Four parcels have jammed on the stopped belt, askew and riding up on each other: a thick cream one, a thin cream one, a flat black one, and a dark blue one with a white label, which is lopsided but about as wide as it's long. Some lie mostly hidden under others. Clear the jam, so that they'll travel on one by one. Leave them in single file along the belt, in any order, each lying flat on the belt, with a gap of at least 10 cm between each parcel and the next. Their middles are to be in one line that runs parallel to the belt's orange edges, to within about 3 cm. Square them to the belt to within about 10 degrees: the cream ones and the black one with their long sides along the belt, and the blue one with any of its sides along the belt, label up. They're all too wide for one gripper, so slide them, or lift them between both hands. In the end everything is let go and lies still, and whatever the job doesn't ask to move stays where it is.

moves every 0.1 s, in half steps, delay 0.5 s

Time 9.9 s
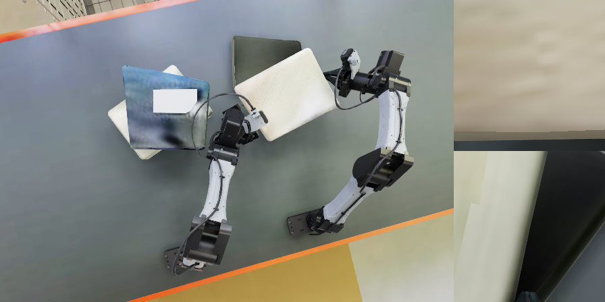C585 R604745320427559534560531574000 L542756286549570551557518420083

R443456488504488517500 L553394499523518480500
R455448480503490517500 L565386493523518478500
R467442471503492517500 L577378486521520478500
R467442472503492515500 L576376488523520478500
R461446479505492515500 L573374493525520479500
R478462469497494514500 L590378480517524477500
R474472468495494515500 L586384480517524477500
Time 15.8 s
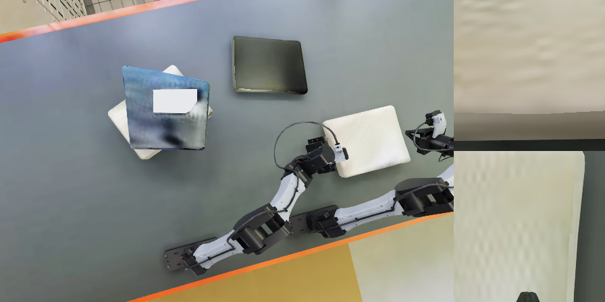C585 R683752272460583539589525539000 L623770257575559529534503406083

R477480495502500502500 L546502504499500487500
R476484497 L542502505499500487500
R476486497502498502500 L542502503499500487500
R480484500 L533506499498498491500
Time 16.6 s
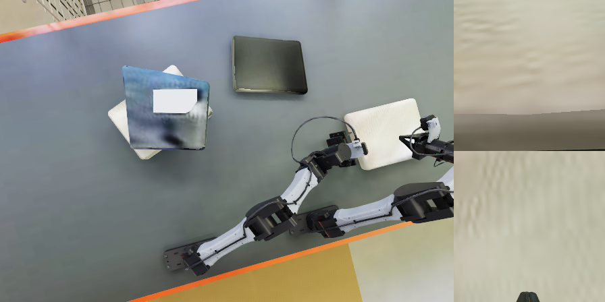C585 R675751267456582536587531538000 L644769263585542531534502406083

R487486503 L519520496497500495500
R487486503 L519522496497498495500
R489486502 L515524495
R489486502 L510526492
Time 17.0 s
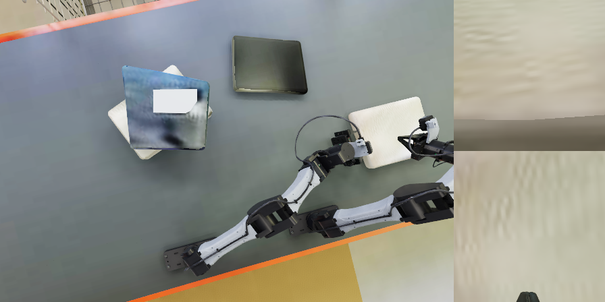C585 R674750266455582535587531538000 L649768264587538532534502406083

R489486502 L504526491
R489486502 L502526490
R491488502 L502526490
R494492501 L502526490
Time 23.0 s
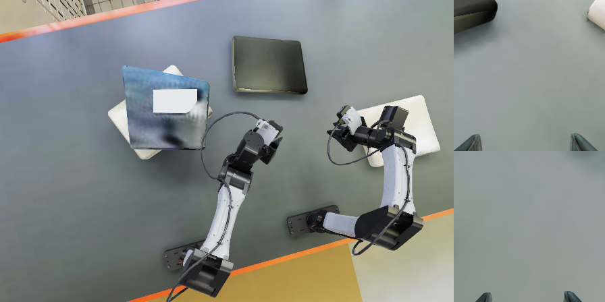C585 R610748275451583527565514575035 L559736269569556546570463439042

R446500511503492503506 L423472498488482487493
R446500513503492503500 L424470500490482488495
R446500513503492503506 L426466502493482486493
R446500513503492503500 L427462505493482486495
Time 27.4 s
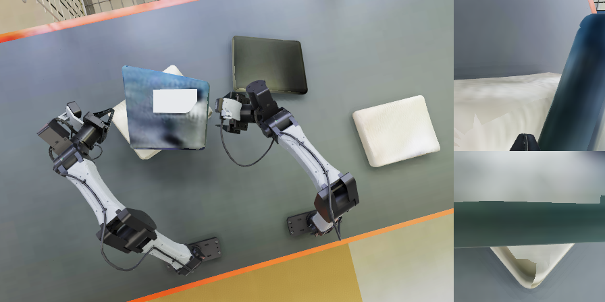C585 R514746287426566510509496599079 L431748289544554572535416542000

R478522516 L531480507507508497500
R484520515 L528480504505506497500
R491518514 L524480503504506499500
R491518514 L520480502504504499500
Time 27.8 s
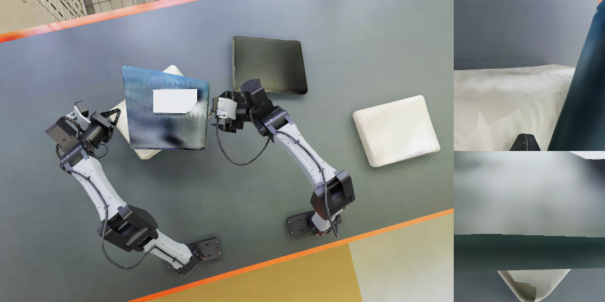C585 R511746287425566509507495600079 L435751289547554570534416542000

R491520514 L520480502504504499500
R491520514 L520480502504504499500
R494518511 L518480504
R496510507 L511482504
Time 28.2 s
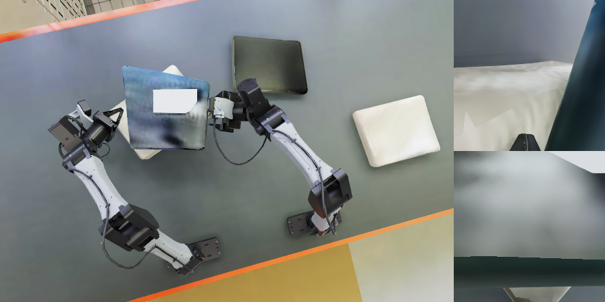C585 R509747287425566508507495600079 L436752290548553570534416541000

R497502505 L503482503
R497500503 L500486500
R499500504 L498494500
hold
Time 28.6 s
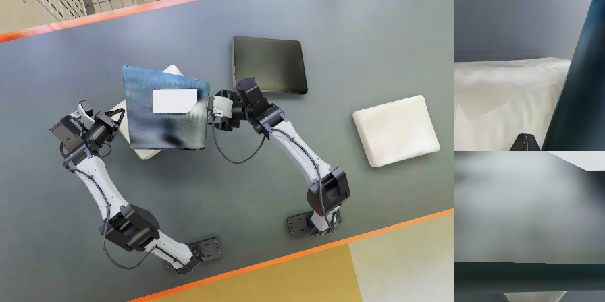C585 R508749288425566508507497600079 L438751290549553569534415541000

hold
hold
L498502500
L498504500
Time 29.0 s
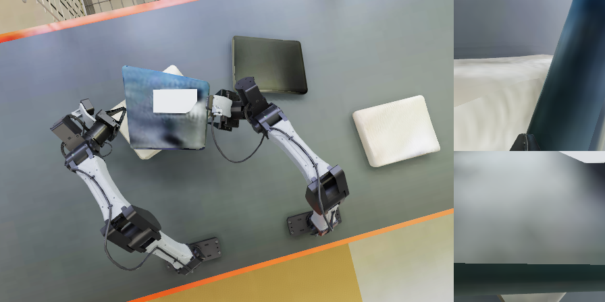C585 R508749289425566507508498600079 L439749290549552570535415539000

hold
L498504500
hold
R502500502502498500500 L504502499
R502498500 L512504501500502500500
R498496498500496500500 L518502500500504498500
R493494494500494502500 L526494503500506498500
R483488486501490504500 L539488508503510495500
R472482476500486508500 L555484510504514491500
R464476466499482512500 L571482511505518487500
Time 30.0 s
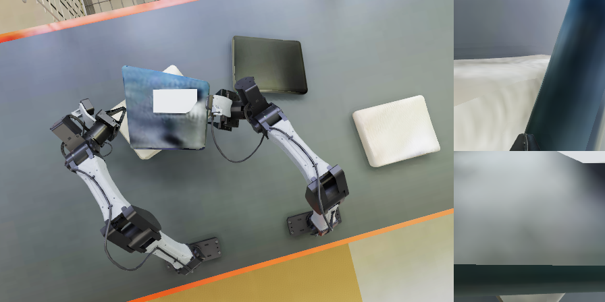C585 R508749289425566507508498600079 L440750290549552570534415539000

R454470457501480515500 L585480514505522485500
R456446458503480517500 L581454513509522486500
R455422460503478517500 L581428515511522486500
R459404461503480517500 L574406516513522486500
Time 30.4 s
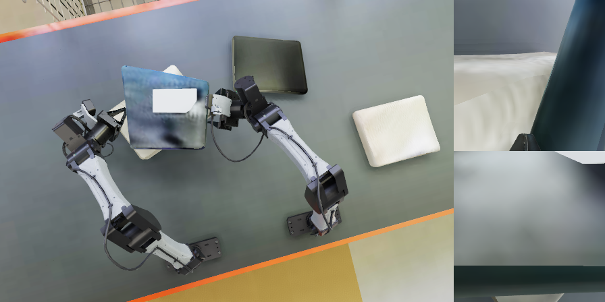C585 R508749289426566507508497600079 L440750290550552569534415539000

R460390465504482517500 L568388519517520489500
R460392465506482520500 L565386520518520492500
R463396463506482520500 L566390518518520492500
R463412461504482517500 L568410519518520492500
R466424460504482517500 L568426517519520490500
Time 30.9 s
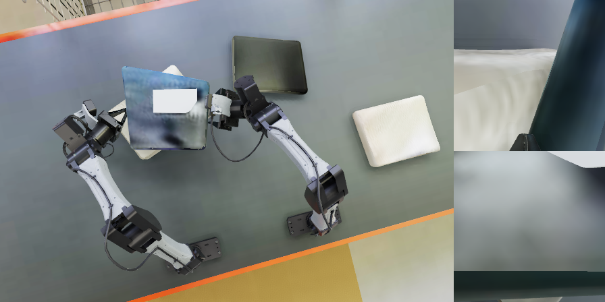C585 R508747289427568506507499600079 L441749289551553568533415541000

R466434460504482517500 L568436517517520489500
R466438460504482517500 L570442517515520487500
R466438460504482517500 L570442517515520487500
R466438460504482517500 L568442517515520487500
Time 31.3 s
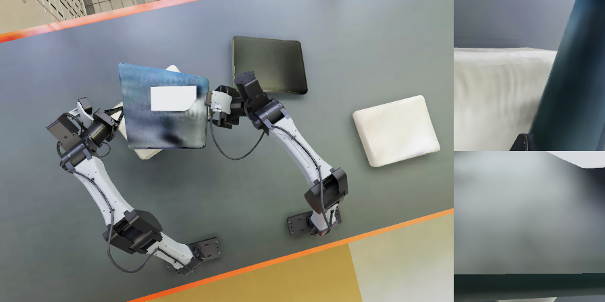C585 R507741290426567506507499600079 L440742290550553569534415541000

R466438460504482517500 L568442517515520487500
R466438460504482517500 L568442517515520487500
R456434446504480519500 L561438503515520487500
R449430434504478519500 L554436489517518487500
R435428410502476519500 L542436466517516487500
R423428389502474519500 L536438446517514485500
R418428376500474520500 L532444437516512483500
R419430370498474520500 L538452439514514481500
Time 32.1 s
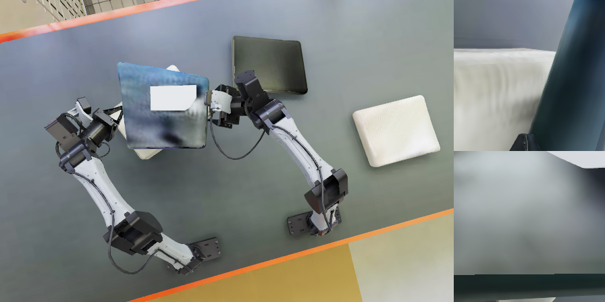C585 R507740290426567506507498600079 L440740290549553569534415541000

R425434373496474520500 L540460445513514478500
R428436376496474520500 L540464449513512478500
R430436377496474520500 L537464453513510478500
R430432377496476520500 L534462454513508478500
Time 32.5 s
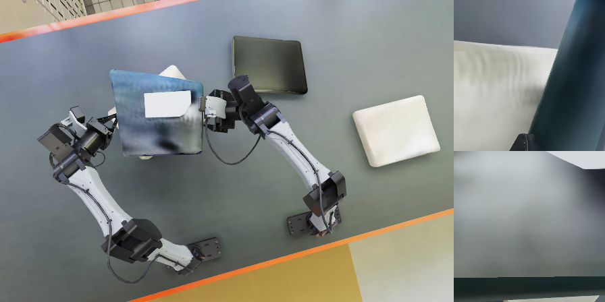C585 R501739283426567504502497600079 L434738280545554571533416543000

R432430377496476520500 L532462456513508476500
R432430377496476520500 L530464455513506476500
R434432377495476522500 L527466459513506476500
R436432380495476522500 L527468461513504478500
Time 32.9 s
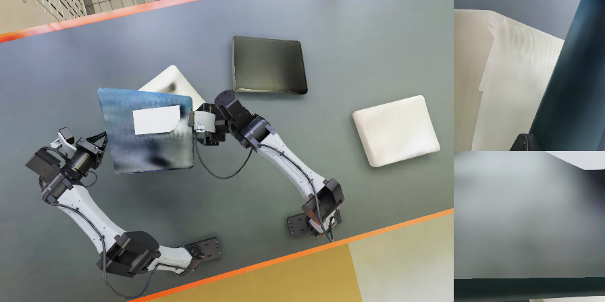C585 R495739274426567500498498600079 L428739268542556572530417547000

R438430378495478522500 L524468462513502478500
R438428380495478522500 L522470462513500478500
R438428378495478522500 L519470459513500478500
R440426381495478522500 L517472461511498478500
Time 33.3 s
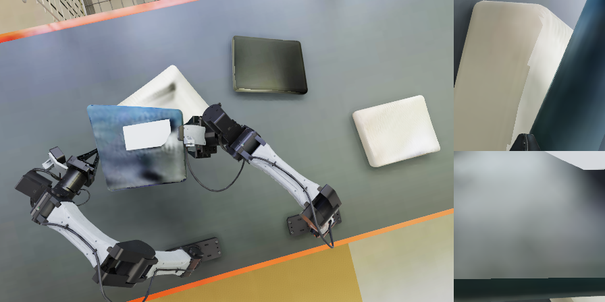C585 R488739264427568497494498600079 L421739255539557573525418551000

R440426381495478522500 L514474462510498480500
R441428383495480522500 L511476468510498480500
R439428385495480522500 L507478467510498482500
R439428385494480519500 L505484466508498481500
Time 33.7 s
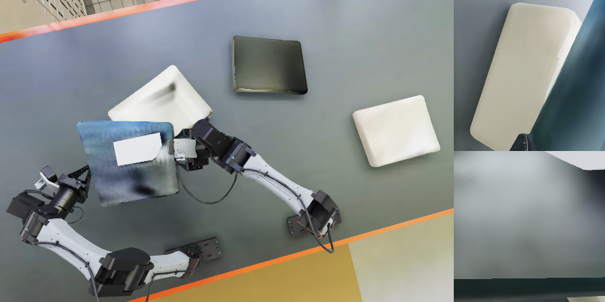C585 R480740253427568494490499599079 L415740241534557574517418555000

R437430384494480519500 L503492466508498483500
R435428386495480522500 L497500465508498483500
R433434385494480519500 L493508464505498485500
R430438387494478519500 L490512461505498487500
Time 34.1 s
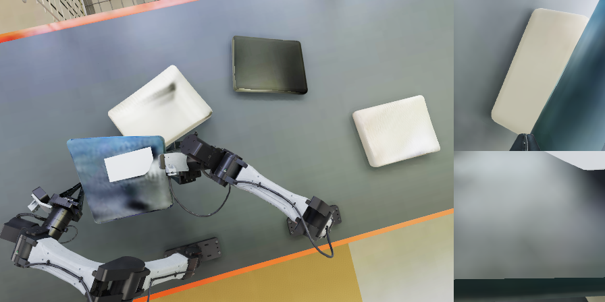C585 R474739243427567491486498599079 L409738228530557576511419557000

R430444389493478521500 L488520459503498486500
R432450387493478521500 L491528457501500486500
R437468394492480519500 L493550468501504486500
R441482402492484519500 L497568475501506488500
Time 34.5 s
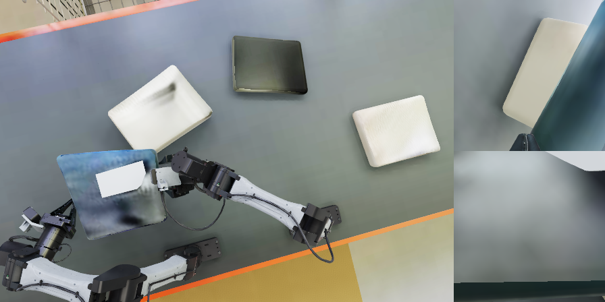C585 R470738234427568489484498599079 L405736218525557578508418557000

R447496411491484521500 L501584484501510488500
R453502414491486521500 L507592487499512487500
R460514418492486517500 L515600489499516484500
R464520421491488514500 L517606489497518483500
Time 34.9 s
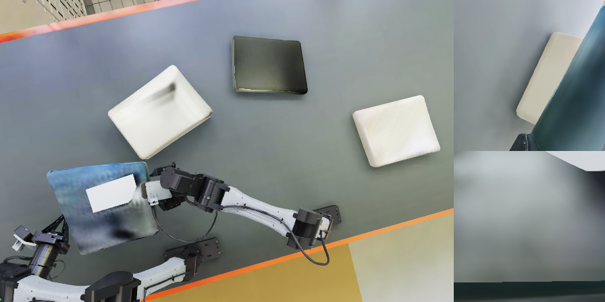C585 R463739225428568487481498598079 L398737207519557580505418557000

R465528425491488514500 L520610492497518485500
R468532430491488514500 L524612495497518487500
R471530436493488515500 L531606500496520489500
R476526442493488513500 L536602504498520489500
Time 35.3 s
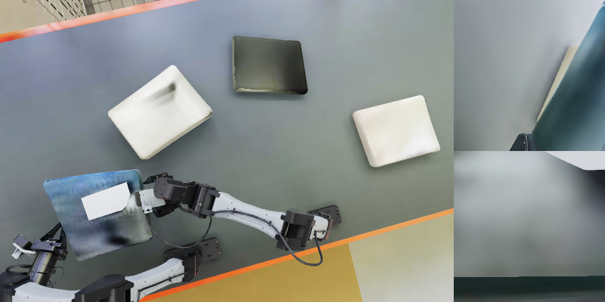C585 R457747220426566487479496598079 L393746201517556581505418556000

R483526447492490510500 L542600505495518485500
R488528450492490509500 L548600506494516478500
R491520455492490507500 L548586506494514478500
R494512460495492505500 L544572505494512478500
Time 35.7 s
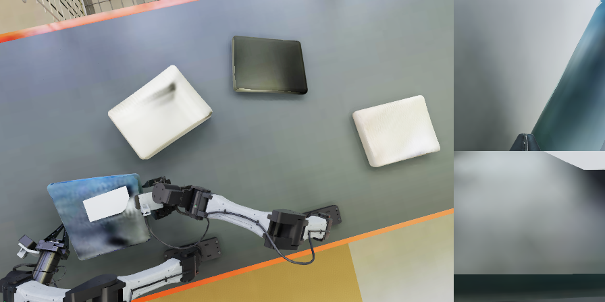C585 R454760216425565487480496598079 L390760197518556581508417555000

R502508474496494501500 L532548503497508483500
R509512486497498497500 L518532500500504490500
R511506488496498501500 L503520495502502490500
R513506488 L488512489502500490500
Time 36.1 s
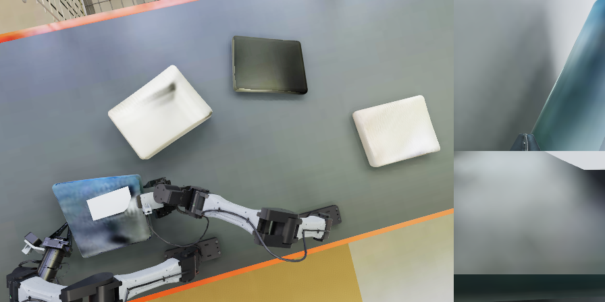C585 R454769215425565487480497598079 L389768196519557580512418556000

R511500488494498507500 L474488486501498494500
R509492488494498511500 L463472484
R495490485491498512500 L467452483500498508500
R484490480491496512500 L471450484501498516500
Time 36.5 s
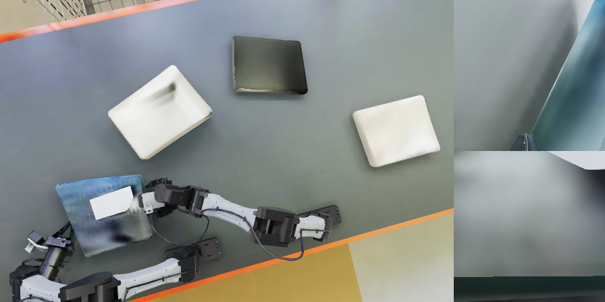C585 R454773214426566486480498598079 L390771196520558579513418556000

R470490477491496512500 L490444488501498516500
R462496476490496510500 L495418493499500522500
R447494472491496512500 L501418496500500520500
R439494471491496514500 L507440497501500513500
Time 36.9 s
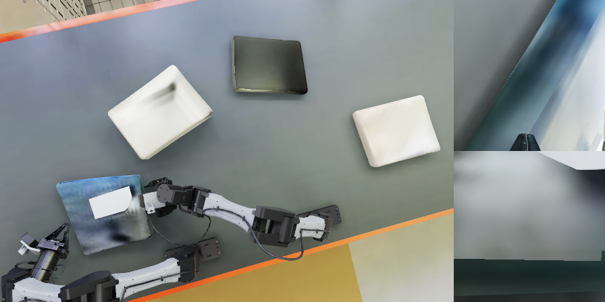C585 R454773214423562487481496598079 L386765195521557579511418556000

R433494469491496514500 L520476502502502500500
R429494468491496514500 L529496506501502494500
R427492468492496517500 L538496512502504492500
R431492467493496515500 L538486514501506494500
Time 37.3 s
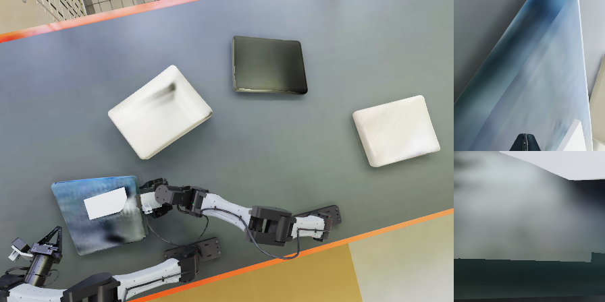C585 R448772214418556486481497598079 L385756194516559579517419557000

R455496472494496511500 L527482510
R462494476494496509500 L524486513
R466496478494496507500 L526488514500506498500
R464498478494496507500 L524490513
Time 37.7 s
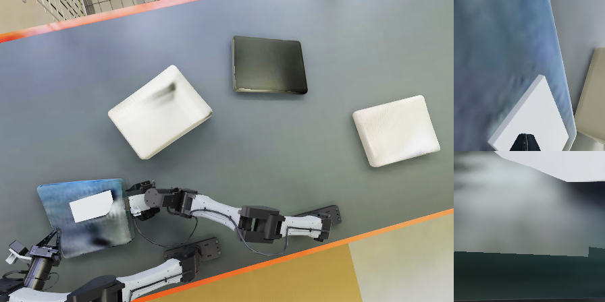C585 R434772211413547484481498598079 L389752194516559579516419556000

R474498478495498505500 L516490512
R479500481495498505500 L514492509500504500500
R481502484 L510492508
R481504484497498503500 L509494508
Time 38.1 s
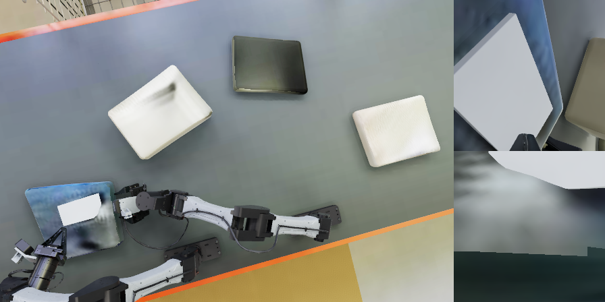C585 R426771208410540483481498598079 L393750195518558579515419556000

R483504484 L509494508
R485506484498498502500 L507494508
R484506486 L507494508500504500500
R490508488 L505494505
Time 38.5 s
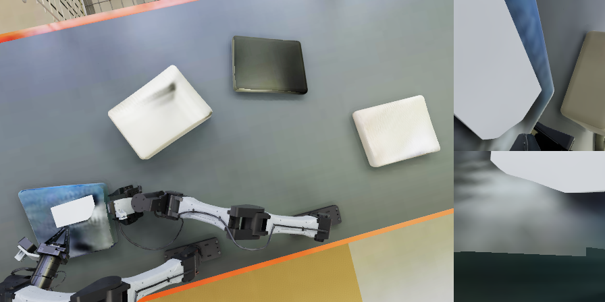C585 R422771207409537483481498598079 L395750196519558579514418556000

R496508489 L503496505
R502508490 L503496505
R502508490 L503494505
R503508488 L503496505
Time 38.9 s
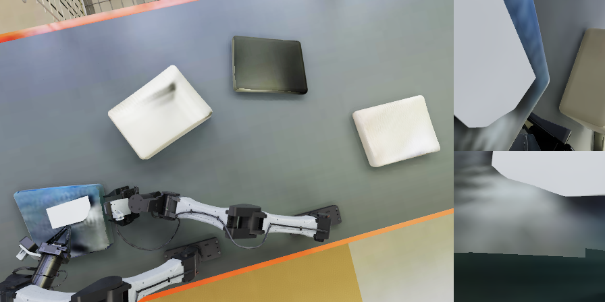C585 R418771207408534482481498598079 L396749197520558579514418556000

R502508490 L500496502
R502508490 L498496500
R502508490 L498496500
R502508490 L496496499
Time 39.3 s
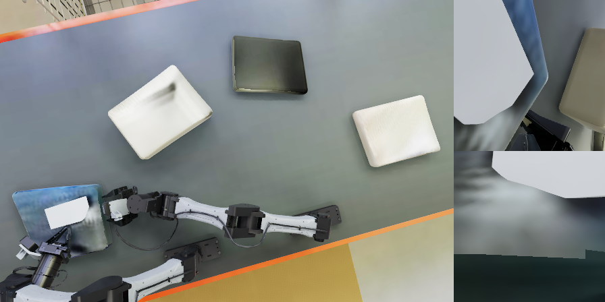C585 R418771206407533482480498598079 L396749197521558579514418556000

R502508492 L496498499
R502506492
R502506492
R501504494
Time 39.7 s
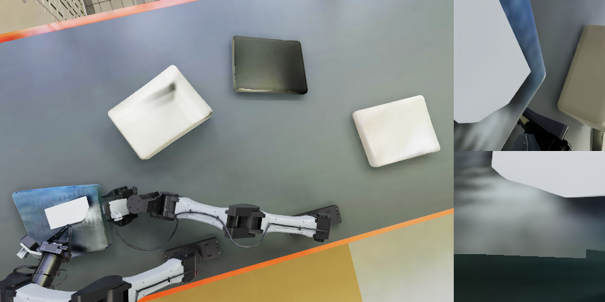C585 R418771206408534482481499598079 L397749198522557579515418556000

R501504494
R501504494
R501504494
R501504496
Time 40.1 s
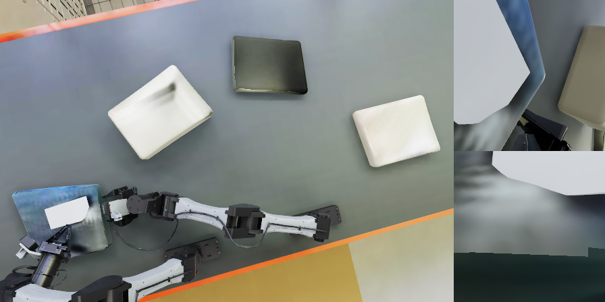C585 R418771206408534482481499598079 L396749198521558579516418556000

R501504496
R502502498
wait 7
R499494506
R498492508
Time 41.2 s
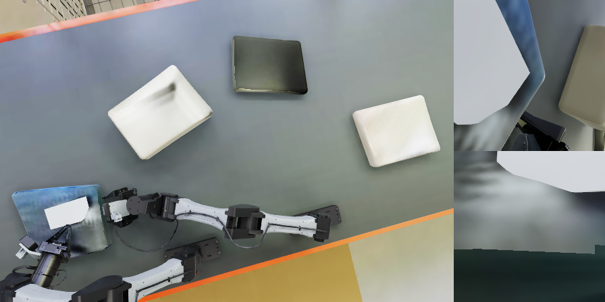C585 R418771205408534482480499598079 L396749198521558579516418556000

R498492510
R498492510
R498492510
R510492512499504504500
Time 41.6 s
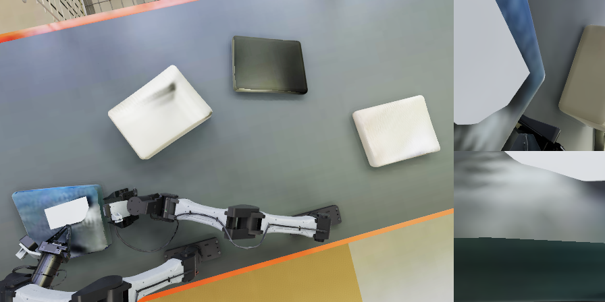C585 R418773204408535481479499598079 L396749198521558579516418556000

R519492514
R537484518 L503500505
R546464526500506498500 L504500509500502500500
R547442539500508498500 L512498521500506502500
R543418546500508500500 L518498532502510502500
R540398562502508502500 L525498538501512504500
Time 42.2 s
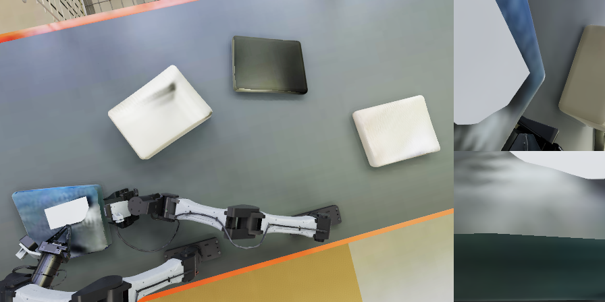C585 R419774204408534480479499598079 L396749198521558579516418556000

R537382575503510505500 L527498538501512506500
R540376582505510507494 L529498537501512506500
R542382583507510508494 L531498537501512506500
R546396579507508506490 L531500537501512506500
